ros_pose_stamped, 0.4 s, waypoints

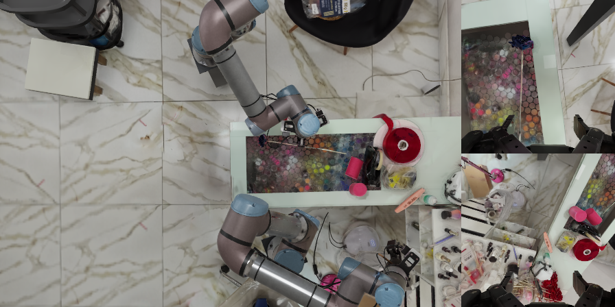R 377 -526 424, 47 3 -88, -2 100 2, 88. L 237 0 139, 2 -4 -100, 45 89 -2, 87. Camera 0 10 1981, -4 0 -100, 94 -35 -4
right_pose: {position: {x: 0.3766, y: -0.5264, z: 0.4236}, orientation: {x: -0.007, y: 0.970, z: 0.012, w: 0.241}}
right_gripper: {position: 0.0876}
left_pose: {position: {x: 0.2365, y: 0.0001, z: 0.1385}, orientation: {x: 0.231, y: 0.973, z: -0.017, w: 0.016}}
left_gripper: {position: 0.0873}

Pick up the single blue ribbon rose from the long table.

left_pose: {position: {x: 0.1735, y: -0.0320, z: 0.0965}, orientation: {x: 0.254, y: 0.967, z: 0.001, w: -0.001}}
